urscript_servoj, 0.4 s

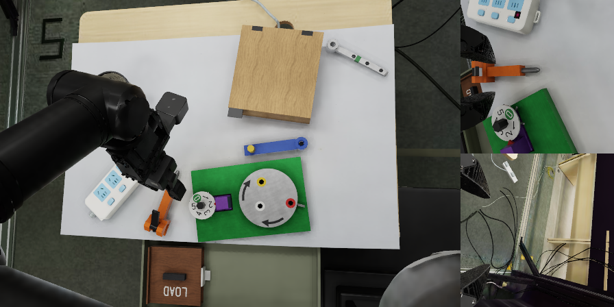R joints 8 -8 -19 -116 11 44 43, 486 -335 195, 79 22 -57, 27 -96 0, 92. L joints 103 102 60 -97 92 63 10, 142 492 78, -33 10 -94, -35 -94 2, 41. Camera 147 216 865, 10 17 -98, 3 -99 -17
servoj([0.1326, -0.1321, -0.3318, -2.0254, 0.1881, 0.7733, 0.7419]) # right
rq_move(0) # right
servoj([1.8048, 1.7881, 1.0434, -1.6854, 1.6035, 1.1041, 0.1744]) # left
rq_move(141) # left

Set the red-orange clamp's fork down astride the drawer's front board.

servoj([1.7752, 1.8572, 0.9796, -1.6140, 1.6465, 1.0903, 0.1826]) # left
rq_move(139) # left
